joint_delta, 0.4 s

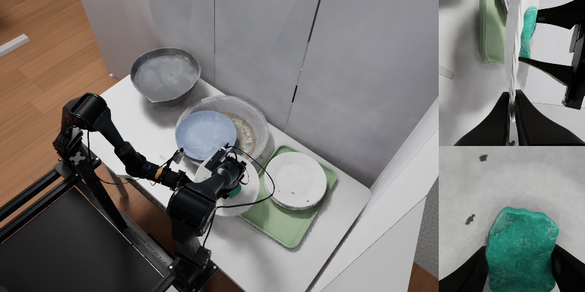R joints 11 85 -42 12 39 -89, 261 -215 114, 16 19 -97, 99 3 17, 57. L joints -71 119 -44 -11 -51 -80, 181 -141 115, 43 -83 -34, 8 -34 94, 5. Camera -173 -561 1198, 42 37 -83, 66 -75 0

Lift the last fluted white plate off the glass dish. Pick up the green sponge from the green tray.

R462580405508545451483 L504499504488495498495
